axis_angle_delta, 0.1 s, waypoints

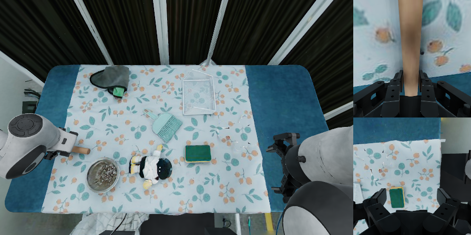R 333 -254 306, 1 0 -100, -100 1 -1, 85. L 420 500 23, 2 34 -94, -99 13 3, 25. Camera 286 -9 746, 37 1 -93, 4 -100 0

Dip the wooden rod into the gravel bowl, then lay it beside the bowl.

left position: 0.6 -0.4 0.0; rotation: -0.06 -1.00 -0.03 1.5; gripper: 0.0
